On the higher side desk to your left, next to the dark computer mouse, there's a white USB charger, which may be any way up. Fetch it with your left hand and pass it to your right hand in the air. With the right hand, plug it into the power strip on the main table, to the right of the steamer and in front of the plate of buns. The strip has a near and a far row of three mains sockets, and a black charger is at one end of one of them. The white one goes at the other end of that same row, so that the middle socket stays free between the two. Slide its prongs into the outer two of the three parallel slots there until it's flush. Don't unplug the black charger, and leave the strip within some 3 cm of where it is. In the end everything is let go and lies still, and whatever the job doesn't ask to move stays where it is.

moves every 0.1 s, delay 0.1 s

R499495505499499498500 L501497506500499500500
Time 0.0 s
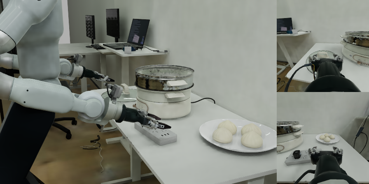C516 R524601501589534532533502406091e377545446 L459595659582533546548502412091e321551581

R499490510497497497500 L503494513499497501500
R497482519495495495500 L505487523499495501500e500505527
R496476523494493493500 L507481529499495500500e501506537
R495474526494493493495 L509481529499496500500
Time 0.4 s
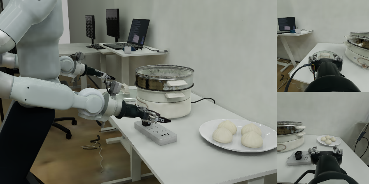C516 R523594507589529535539493408091e377544445 L460592668579536550553501416091e322554587

R495474526494493493495 L509481531498494500500
R495474527494492493494 L508480532499494501500e511509531
R495474526494493493500 L508479532499494500500e509506538
R495474526494493492500 L509481530499495501494
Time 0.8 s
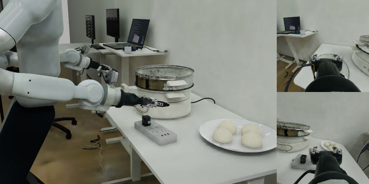C516 R522584517588524541546480413085e379543442 L463585681573538556561500421091e327558598

R495474527494492492500 L509481530499494501494
R496473526493492493500 L508480532499494500495e518508528
R497471526493493492500 L508481532498494500500e516504534
R497470527494493492494 L507483533499494501500
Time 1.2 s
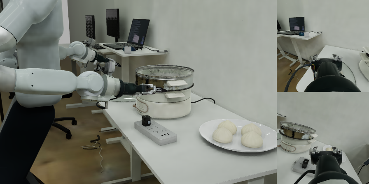C516 R520574527586519548551466421085e382542439 L466579693567541561568498426085e335561609

R496473527494493492494 L508483532499494501500
R496471527494492492494 L507483532498494501500e522503530
R496472527494492492500 L507482533498494501500e520499535
R497471527494492492500 L507483532499494501495
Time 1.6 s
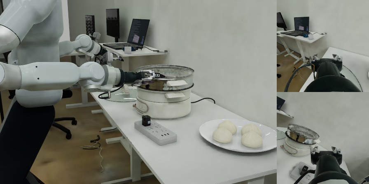C516 R519563537582515555554453430078e388542437 L468572706561544566574498433085e344562620

R496472527494493492500 L508484531498494501495
R496470527494493492500 L508484532498494501495e517490540
R496471528494492492500 L507482533499494501500
R496470527494492491494 L507485531499494501500
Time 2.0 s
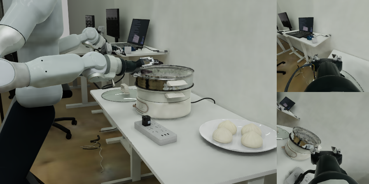C516 R517553547578512561555441441077e396543435 L471566719554547570580497440080e352560634

R496471527494492492494 L508485531498494501500e516482538
R496472526494492492494 L507485531498495502500e515480539
R496471525494493491500 L506484532499495502500
R496475522494493492500 L506488526498494502500
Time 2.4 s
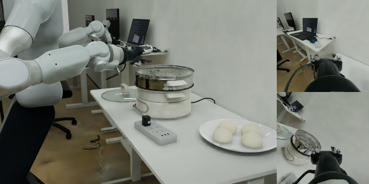C516 R516543557573510568554430452070e406543434 L473559731547550572585497447079e359554647

R496477520494492492500 L505489522498494501500e519486523
R498482515493493491500 L505491517499494501500
R499486512493493491500 L503494515499494502500
R498489511493493492500 L505496510497494501500e514487517
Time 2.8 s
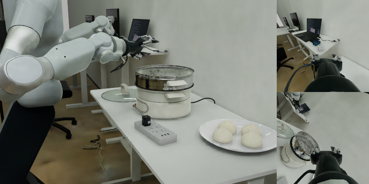C516 R515536563567509574550421465070e415542432 L475556739539553575589498455079e367550654

R499490509493493492500 L503495511497494501500e511483519
R499492508493493492500 L502494511499494502500
R500493506493493492500 L502497508498494502500
R500494505493493492500 L503498505498495501500e511487513
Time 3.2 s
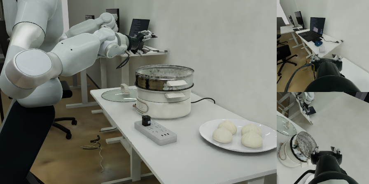C516 R514533567560509580544413477070e423538429 L475554743531556577593498464079e373545659

R501495504493493492500 L503497506498494501500e507482517
R501495503493493492500 L500497507499494502500
R502495502493494492500 L502498505498495501500
R502495502493494492500 L502499504497494501500e512487510
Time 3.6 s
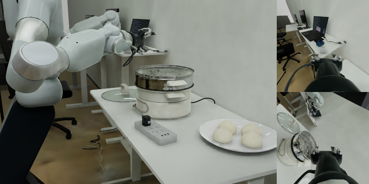C516 R513531568552511584536407490070e428533427 L475553745524558578596499472079e378541663

R502495503493493491500 L502498504497494501500e511483513
R502495503493493491500 L501496507499494502500
R502496503493494492500 L501498506498494502500
R501497502496497495500 L502500503499497501500e507490506
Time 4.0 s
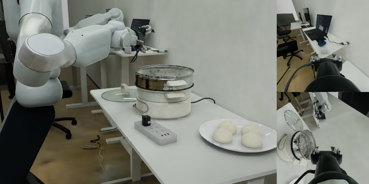C516 R513530570545514588525403502070e433529425 L476552747515561577598500480079e383537665

Le498491507
hold
hold
hold
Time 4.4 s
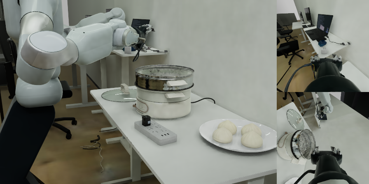C516 R513529570545514588524403503070e435528425 L476552747515561577598500481079e384536667

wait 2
R500501501500500501500 L500502505504500499495
R501501503500501502500 L501505511507500499495
R501501506500502503500 L501512518512500499493
R500499509501502503500 L501515524516499498500e488501500
R499498511501502503500 L500518520514499499500e491502499
